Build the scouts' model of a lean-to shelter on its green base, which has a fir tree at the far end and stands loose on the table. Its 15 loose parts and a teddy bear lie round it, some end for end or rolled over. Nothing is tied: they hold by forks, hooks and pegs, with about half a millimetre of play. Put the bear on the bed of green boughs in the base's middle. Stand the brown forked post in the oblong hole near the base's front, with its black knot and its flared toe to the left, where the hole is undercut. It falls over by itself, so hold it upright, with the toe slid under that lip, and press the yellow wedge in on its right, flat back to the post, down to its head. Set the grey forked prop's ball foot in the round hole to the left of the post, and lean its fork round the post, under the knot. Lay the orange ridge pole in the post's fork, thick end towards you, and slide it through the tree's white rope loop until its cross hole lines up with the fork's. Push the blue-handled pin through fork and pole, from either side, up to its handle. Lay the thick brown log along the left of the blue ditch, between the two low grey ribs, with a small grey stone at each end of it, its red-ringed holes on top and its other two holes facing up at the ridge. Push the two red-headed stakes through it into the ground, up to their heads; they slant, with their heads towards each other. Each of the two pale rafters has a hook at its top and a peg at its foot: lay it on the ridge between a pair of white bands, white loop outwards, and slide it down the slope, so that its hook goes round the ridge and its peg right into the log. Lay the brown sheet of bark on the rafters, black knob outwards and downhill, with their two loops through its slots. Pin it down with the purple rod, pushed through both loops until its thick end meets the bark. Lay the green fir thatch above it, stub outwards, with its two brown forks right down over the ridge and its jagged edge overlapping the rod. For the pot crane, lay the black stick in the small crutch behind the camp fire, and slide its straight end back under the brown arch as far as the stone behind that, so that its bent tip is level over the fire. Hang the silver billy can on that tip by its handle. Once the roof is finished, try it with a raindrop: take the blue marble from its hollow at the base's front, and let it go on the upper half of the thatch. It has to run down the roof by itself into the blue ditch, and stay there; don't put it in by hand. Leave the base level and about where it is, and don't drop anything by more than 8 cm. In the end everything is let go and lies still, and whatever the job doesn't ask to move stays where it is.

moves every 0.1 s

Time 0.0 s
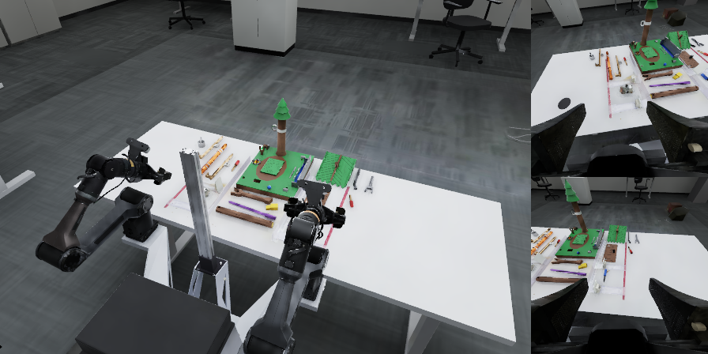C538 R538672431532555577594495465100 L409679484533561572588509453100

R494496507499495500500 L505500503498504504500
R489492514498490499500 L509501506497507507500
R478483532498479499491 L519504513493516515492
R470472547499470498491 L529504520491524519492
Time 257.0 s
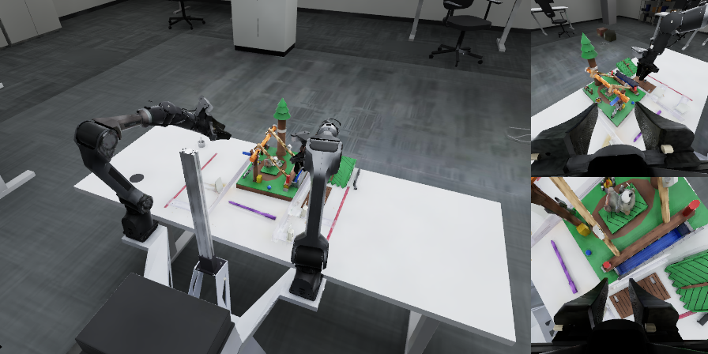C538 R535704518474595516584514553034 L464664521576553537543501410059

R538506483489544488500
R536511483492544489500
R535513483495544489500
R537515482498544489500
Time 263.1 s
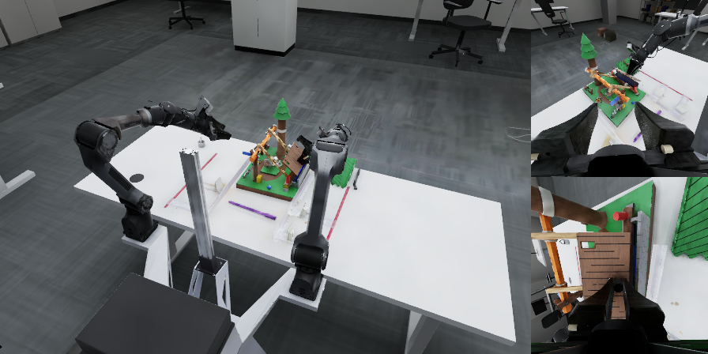C538 R535706534448578534573562471014 L464664521576553537543501410059

R488511527509501508490
R491503516506501503490
R492498511505500501490
R494495508504499501490
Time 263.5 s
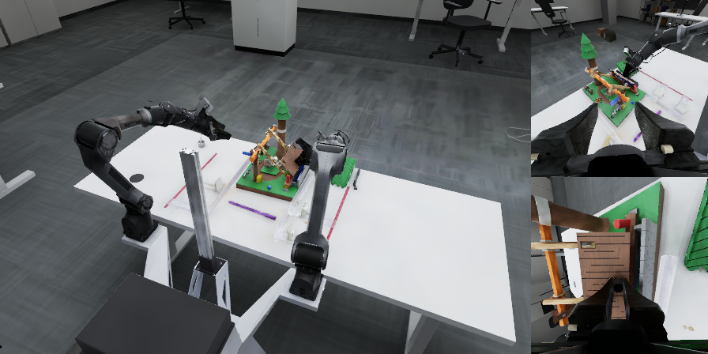C538 R533710539445574539570566473014 L464664521576553537543501410059

R496494505
R498494504
R498492504
R499492504
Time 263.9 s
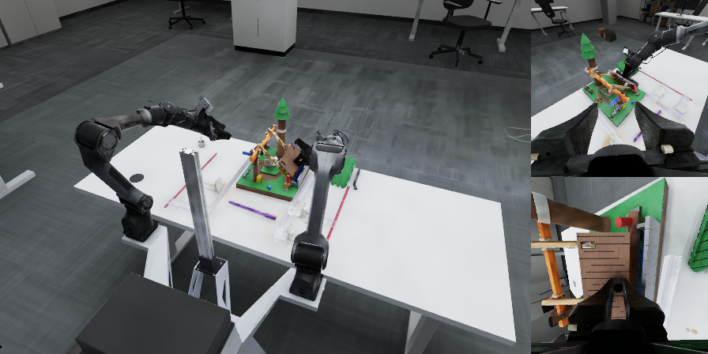C538 R533710539445574538570566473014 L464664521576553537543501410059

R499492504
R499494503
R499496502
R500498501
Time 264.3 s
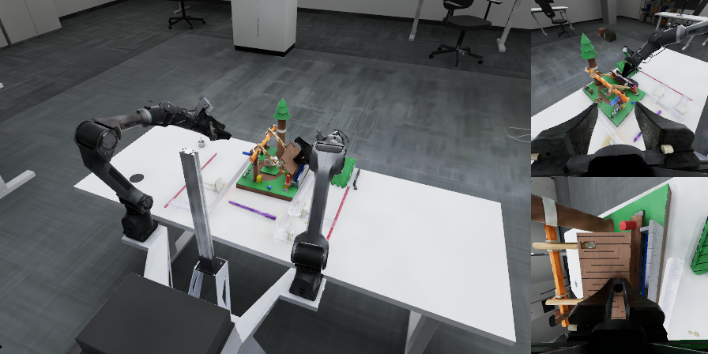C538 R532709540445573540570567475014 L464664521576553537543501410059

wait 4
R500501500
R500502499
R500503499
R500505499
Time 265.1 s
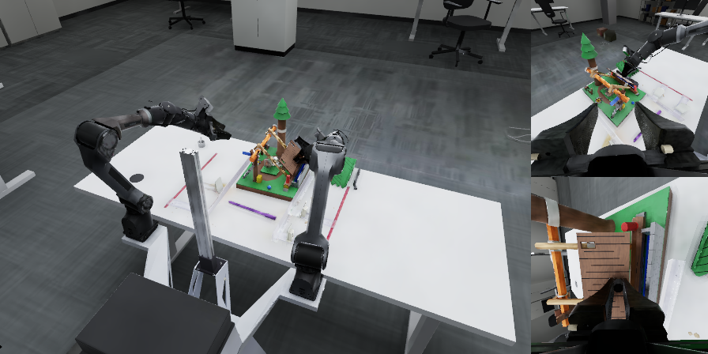C538 R532708540444573540570567476014 L464664521576553537543501410059

R500505499
R500505499
R499505498
R499504498
R498505499
R497507499
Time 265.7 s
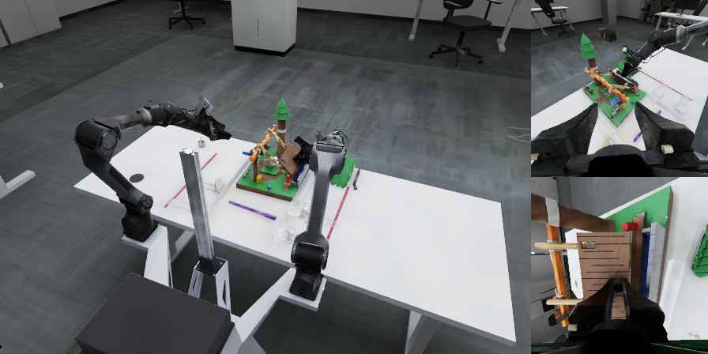C538 R532709540444572540570567476014 L464664521576553537543501410059

R496508500
R495508500
R495508500
R495508500
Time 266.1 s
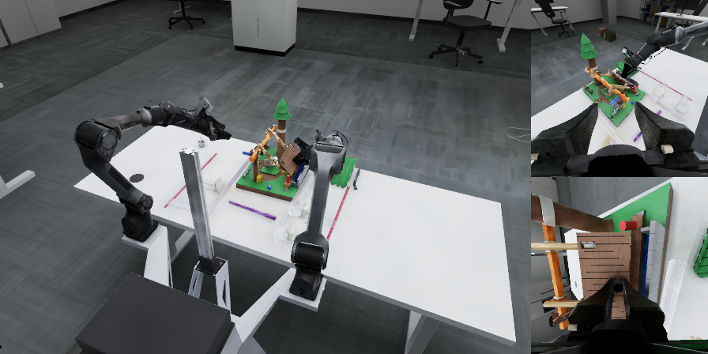C538 R532710541444572540570567475014 L464664521576553537543501410059

R496506500
R497504500
R498504500
R499504499
R499503499
R499503499
R499503499
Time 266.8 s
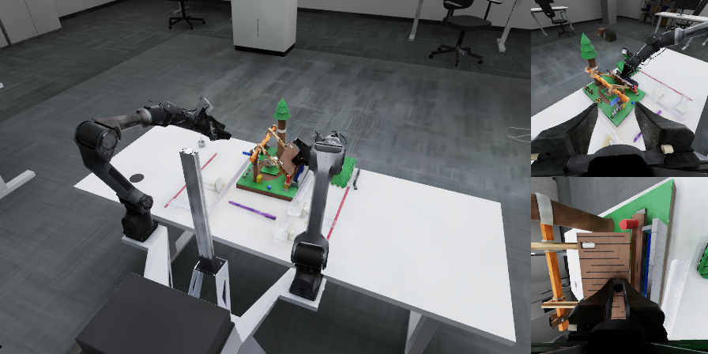C538 R531711541444572541569568475014 L464664521576553537543501410059

R499503499
R500502499
R500502499
R500502499
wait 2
R498503500500501500490
R496505501
R496505501
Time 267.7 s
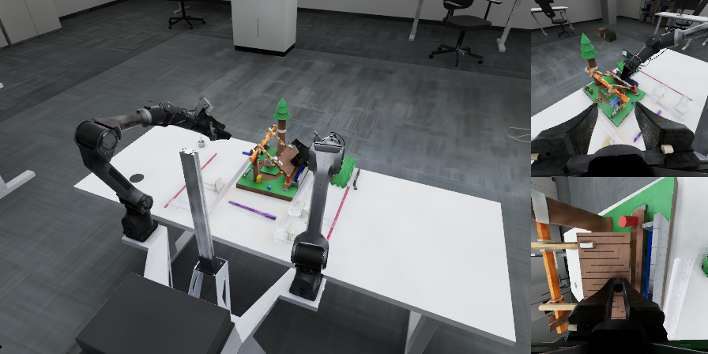C538 R529712541445573541569567474014 L464664521576553537543501410059

R496504502
R494504502
R495504502
R498503502
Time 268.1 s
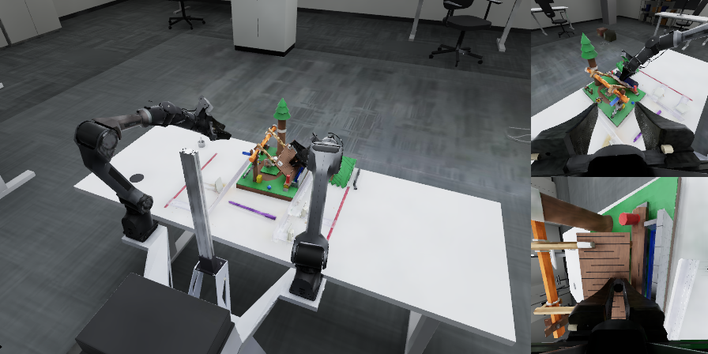C538 R528713541445573541569567474014 L464664521576553537543501410059

R499501501
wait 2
R501499500
R501498499500500500490
R501498499499500500518
R500498499499500500518
R500498499500500500514
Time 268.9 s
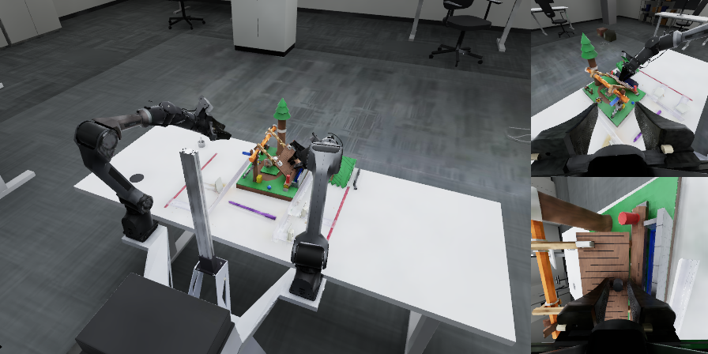C538 R528714541445573541570567474029 L464664521576553537543501410059

R500497500
R500497500
R500496501
R500496501
R507489496
R514481490
R516474484500498499500
